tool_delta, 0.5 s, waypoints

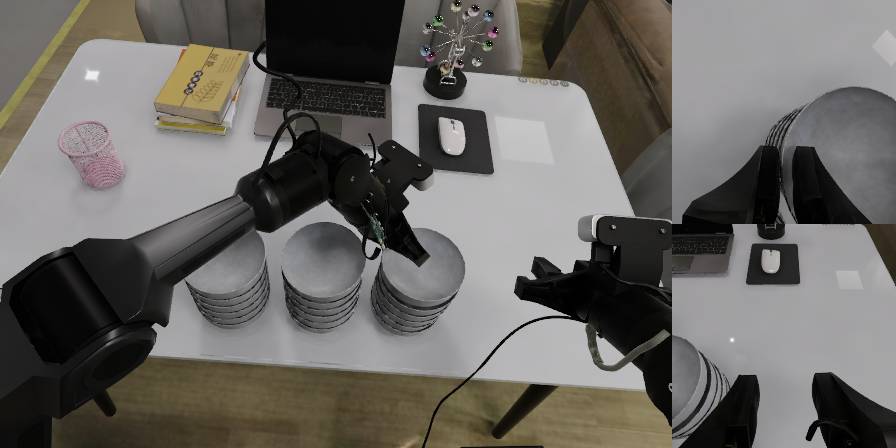R 302 448 248, 4 65 76, 100 0 -5, 34. L 123 524 335, 49 85 17, 57 -16 -81, 8. Camera 691, 6 83 56, 100 -7 0

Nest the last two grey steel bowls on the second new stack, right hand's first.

R500500500500500500501 L499501502500500500492
